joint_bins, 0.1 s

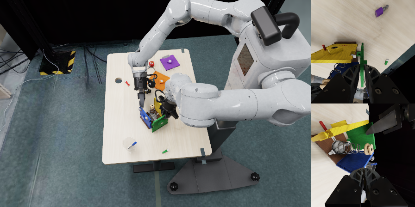R joints -8 -57 -41 -64 -39 -40 -33, 463 -59 139, 0 82 -57, -1 57 82, 0. L joints -11 -88 45 -101 -16 33 -45, 350 3 119, 23 11 -97, -48 88 -1, 8. Camera 428 470 1071, -4 -50 -86, -100 9 0

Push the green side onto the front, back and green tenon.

128 128 128 128 128 128 128 0 128 128 128 128 128 128 128 0
